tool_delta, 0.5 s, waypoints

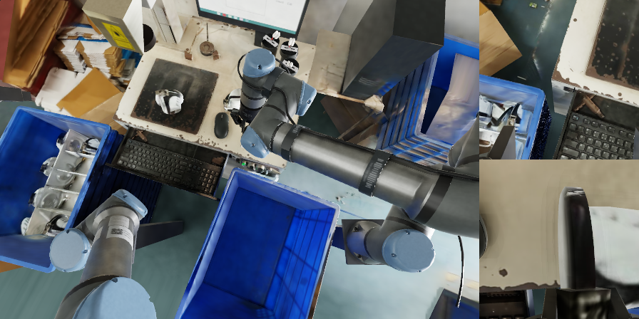R 29 745 299, -6 98 -18, 94 -1 -35, 30. L -537 452 267, 1 89 45, 100 -1 0, 71. Camera 868, 0 97 24, 100 0 0

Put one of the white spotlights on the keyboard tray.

R502497511491500502470 L497527509500497502482
